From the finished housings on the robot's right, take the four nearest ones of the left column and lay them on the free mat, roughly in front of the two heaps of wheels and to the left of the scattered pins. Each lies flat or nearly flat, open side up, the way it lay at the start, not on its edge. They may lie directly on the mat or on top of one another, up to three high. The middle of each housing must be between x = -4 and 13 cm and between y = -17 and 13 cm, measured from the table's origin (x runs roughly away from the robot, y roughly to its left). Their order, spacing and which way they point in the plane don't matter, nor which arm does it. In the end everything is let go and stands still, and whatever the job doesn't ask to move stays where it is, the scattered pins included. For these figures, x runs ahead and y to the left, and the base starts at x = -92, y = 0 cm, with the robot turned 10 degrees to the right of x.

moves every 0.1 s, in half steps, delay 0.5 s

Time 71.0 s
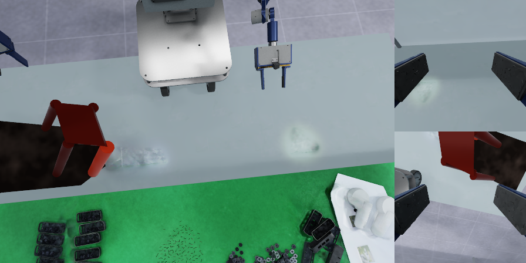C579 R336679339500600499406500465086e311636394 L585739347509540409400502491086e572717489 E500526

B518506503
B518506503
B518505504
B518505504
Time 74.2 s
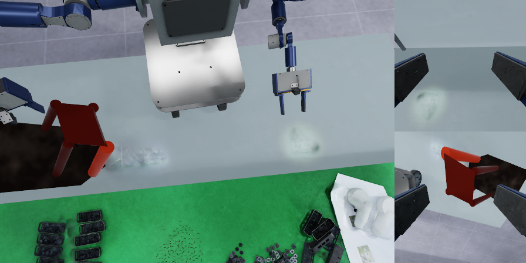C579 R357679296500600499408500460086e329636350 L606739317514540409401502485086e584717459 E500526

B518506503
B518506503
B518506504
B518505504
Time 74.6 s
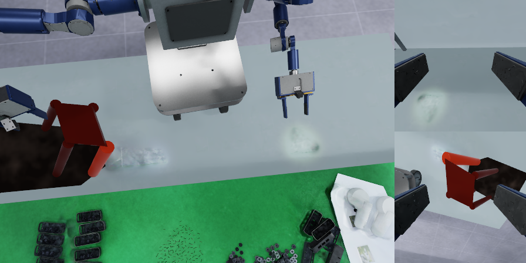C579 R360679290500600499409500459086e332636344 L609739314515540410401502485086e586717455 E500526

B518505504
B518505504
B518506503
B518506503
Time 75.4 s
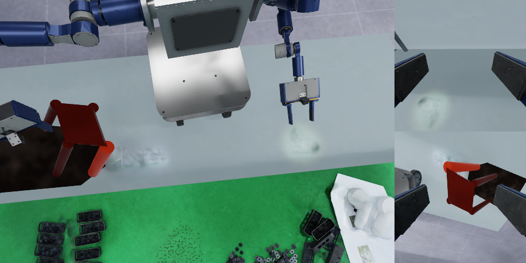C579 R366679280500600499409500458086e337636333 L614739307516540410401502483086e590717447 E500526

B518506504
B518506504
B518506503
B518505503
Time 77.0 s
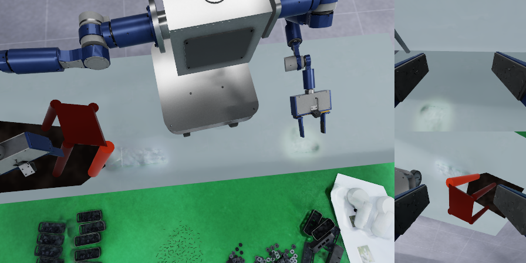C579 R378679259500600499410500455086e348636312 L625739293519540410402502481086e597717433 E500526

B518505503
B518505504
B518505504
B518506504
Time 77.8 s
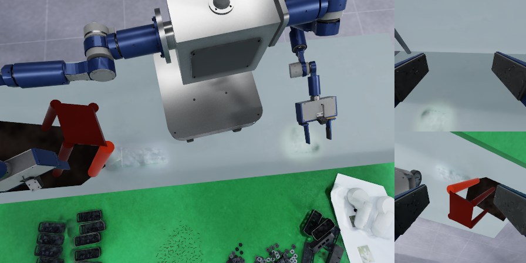C579 R384679249500600499411500454086e353636301 L631739286520540411402502479086e601717425 E500526

B518505504
B518506504
B518506504
B518506503
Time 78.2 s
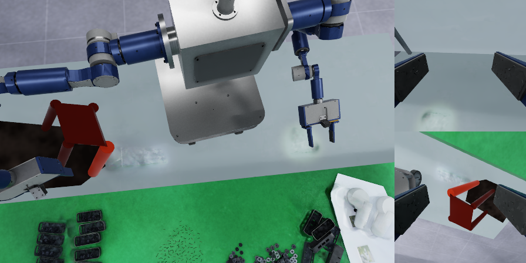C579 R388679243500600499411500454086e356636296 L634739282521540411402502478086e603717422 E500526

B518505503
B518505504
B518505504
B518505504
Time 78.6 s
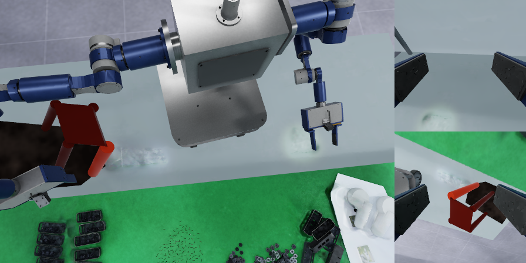C579 R391679238500600499412500453086e359636290 L637739279521540411403502478086e605717418 E500526

B518506504
B518506503
B518506503
B519505504
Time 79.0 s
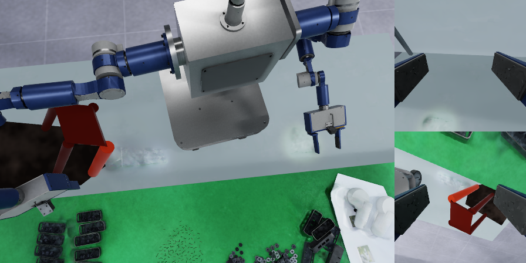C579 R394679233500600499412500452086e362636285 L640739276522540411403502477086e607717414 E500526

B519505504
B519505504
B518505504
B518506503
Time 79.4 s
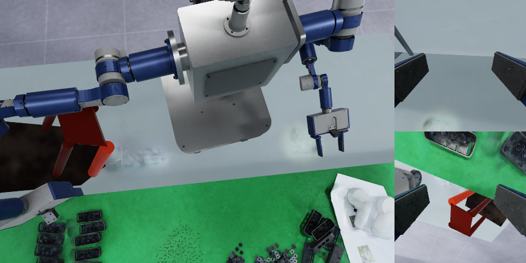C579 R397679228500600499412500452086e365636280 L643739272522540411403502476086e609717411 E500526

B518506503
B518506504
B518505504
B518505504
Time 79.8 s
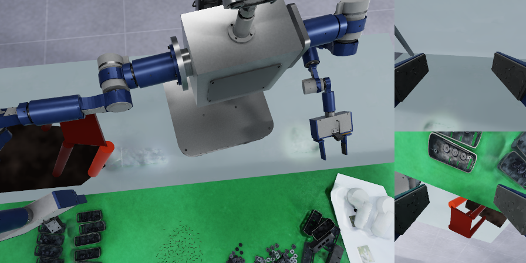C579 R401679223500600499413500451086e368636274 L646739269523540411403502476086e611717407 E500526

B513504502
B508503501
hold
hold
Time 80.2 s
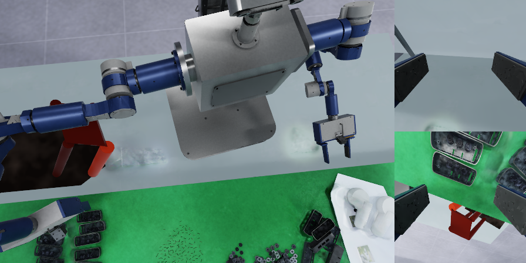C579 R404679218500600499413500451086e371636269 L649739265524540411403502475086e613717404 E500526

hold
hold
R502500499e502492501
R509504496501500502500e503476505
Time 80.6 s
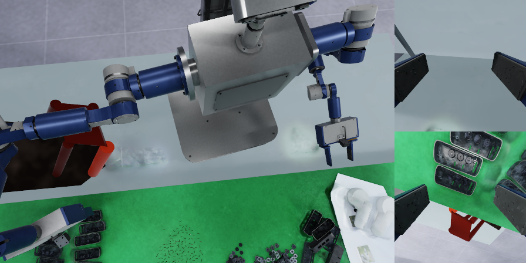C579 R407679215500600499413500450086e373636266 L651739263524540412403502475086e615717401 E500526

R516508494e506456508
R521512493501504502500e510438515
R521518498503510503500e515426519
R518520501503514503500e522416525
R511522505502518501500e527412530
R502520507502526501500e532414534
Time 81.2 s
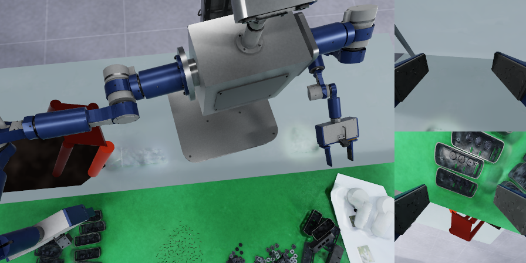C579 R408680214499600500413500450086e374633266 L651739263524540412403502475086e615717401 E500526

R494518507500530500500e536420533
R486514504496530499500e536428535
R482506503496530499500e533440532
R485502502496524499500e526456524
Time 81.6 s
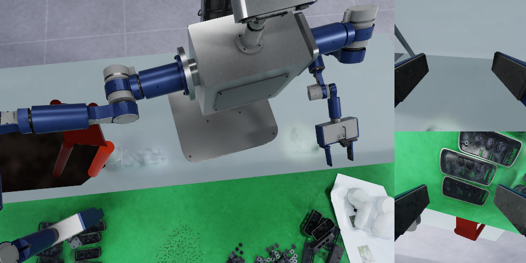C579 R412685214498600503409499458086e378617270 L651739263524540412403502475086e615717401 E500526

R489502501496514499500e516474517
R494500500498506499500e506490508
hold
hold
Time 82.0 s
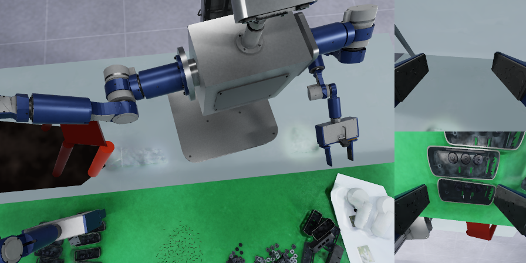C579 R411689215499600502402500478086e384602277 L651739263524540412403502475086e615717401 E500526

hold
hold
R501502498
R502504494
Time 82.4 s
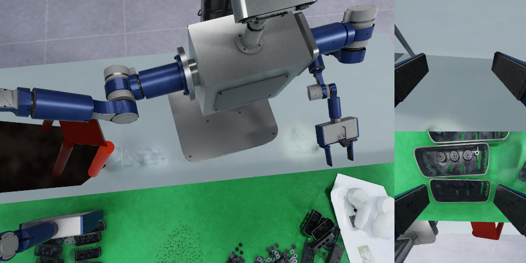C579 R409689215500600500401500487086e387597280 L651739263524540412403502475086e615717401 E500526

R501504496
R500504500
R500506500
R500508500
R498508499
R498508499
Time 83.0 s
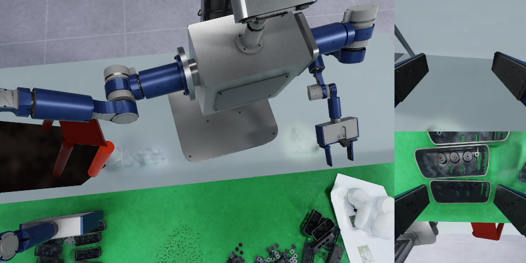C579 R409689215500600500401500487086e388597280 L651739263524540412403502475086e615717401 E500526

R500508500
R500508500
R500508500
R500508500
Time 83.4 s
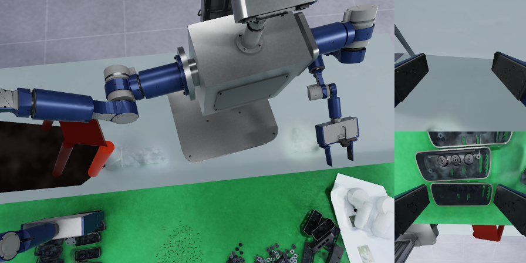C579 R410690214501600500401501487086e387597280 L651739263524540412403502475086e615717401 E500526

R500506500
hold
hold
hold
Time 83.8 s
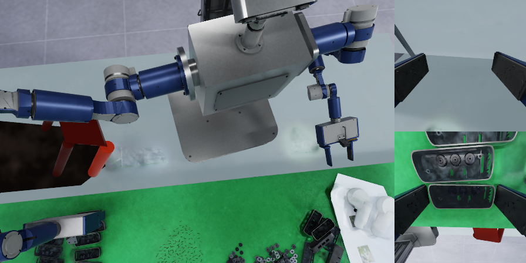C579 R410692214501600500401501487086e387598279 L651739263524540412403502475086e615717401 E500526

hold
R500500500499500502482
R500500500499500502482
R498500499500500500490
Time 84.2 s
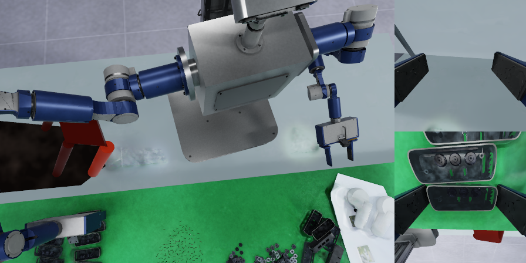C579 R410693214501600500401501487086e387598279 L651739263524540412403502475086e615717401 E500526

R500500500500500500490
R500498500500500500490
R500476500
R500452500
R500468500
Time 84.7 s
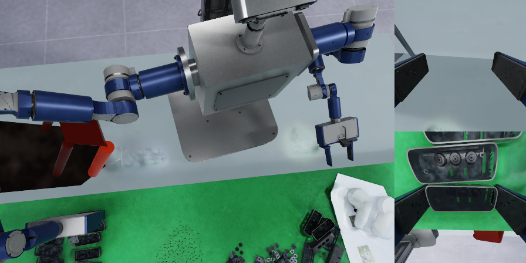C579 R410693214501600500401500488079e387598279 L651739263524540412403502475086e615717401 E500526

R500492500
hold
hold
R500494494499500502490e505496497
R505476476494506507490e519484491
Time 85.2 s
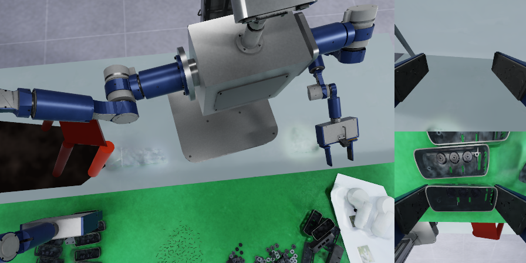C579 R409689214500600500401500488079e388597280 L651739263524540412403502475086e615717401 E500526

R513452454489512511490e538472484
R527434433485514515490e556464470
R554424420483514516490e576460459
R590420415481512515490e595460452
R634428415480510511490e611466444
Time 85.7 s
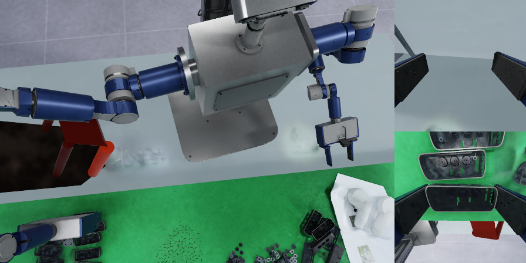C579 R410687213498600499401498489079e390595279 L651739263524540412403502475086e615717401 E500526

R680450428481504507490e628478436
R719480451486498504490e639496433
R750512483494492498490e646514431
R766544523502488494490e649532436
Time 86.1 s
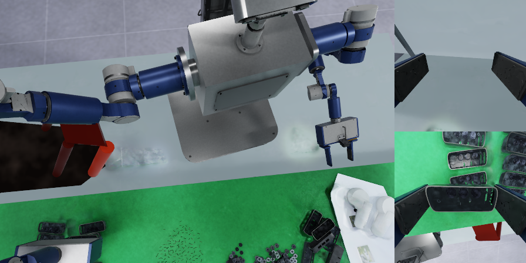C579 R419672197487598487401487500079e404588272 L651739263524540412403502475086e615717401 E500526

R766570564509488490490e646548446
R748588601518488488490e637560457
R718592626524488488490e625566469
R682584636526490491490e605566482
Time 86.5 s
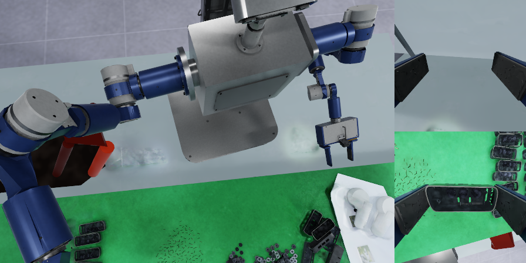C579 R462663184484596475401484505079e431585259 L651739263524540412403502475086e615717401 E500526

R638568630523494492490e584558490
R595548604518496495490e557544495
R552526560511498497490e534526499
R516510523e513508499
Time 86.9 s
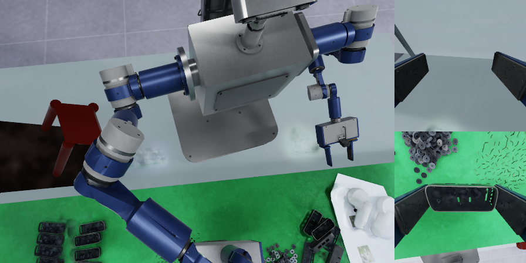C579 R517678200494598483400493496079e461595248 L651739263524540412403502475086e615717401 E500526

R503502505
hold
hold
hold
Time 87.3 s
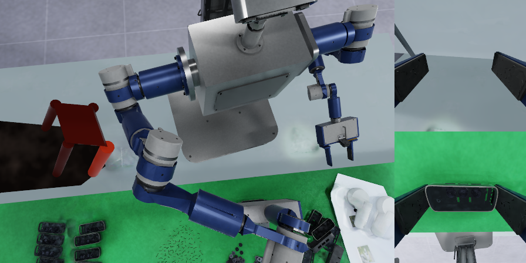C579 R545691225500600499400500491079e477606246 L652739263524540412403502475086e615717401 E500526

R501506498
R501512498
R502512499
R502506499e499518487
R500502500502498501514e497516487
R500502500502498501508
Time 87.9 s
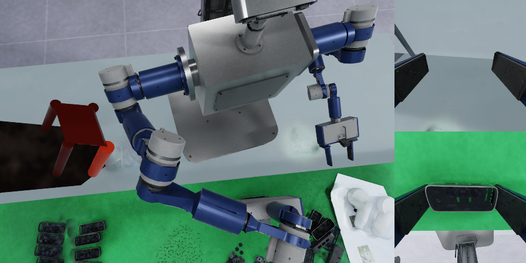C579 R546692227500600500400500491079e478608246 L652739263524540412403502475086e615717401 E500526

hold
hold
hold
hold
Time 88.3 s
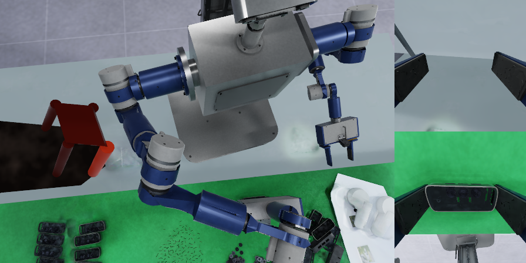C579 R546694226500600500400500491081e479610244 L652739263524540412403502475086e615717401 E500526

R500474500
R500452500
R500470500
R500492500
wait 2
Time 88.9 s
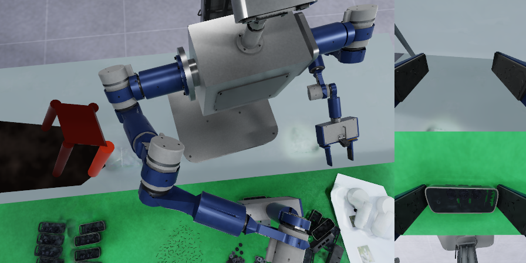C579 R546693226500600501400500490086e479610244 L652739263524540412403502475086e615717401 E500526

hold
R488494484496500501500e490492499
R453478445489502501500e467476499
R408456397482504503500e438456499
